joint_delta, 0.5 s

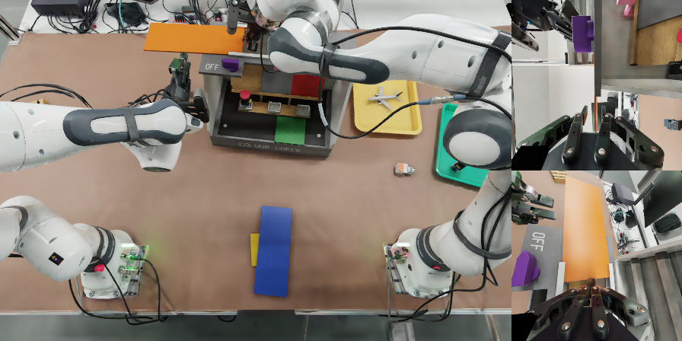R joints 28 27 21 -81 -18 137 -32, 588 48 375, 39 32 -86, 92 -12 38, 0. L joints -36 -12 -8 -151 136 123 -65, 511 234 362, 99 -13 0, 0 0 -100, 30. Camera -88 16 1042, 35 1 -94, 0 -100 -1

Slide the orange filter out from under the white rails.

R498497500493504502496501 L500500500500500500500499
